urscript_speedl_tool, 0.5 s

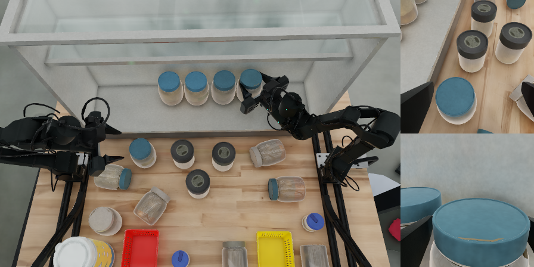R 157 847 585, -56 0 83, 83 0 56, 79. L -268 812 332, 76 64 16, 20 0 -98, 79. Camera 1051, -2 91 41, 100 2 0

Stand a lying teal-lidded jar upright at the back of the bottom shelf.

speedl(in_tool([0.005, -0.031, -0.120, 0.19, -0.20, -0.12]), a=5) # right
rq_move(0) # right
speedl(in_tool([-0.153, -0.028, 0.129, 0.51, 0.13, -0.37]), a=5) # left
rq_move(0) # left
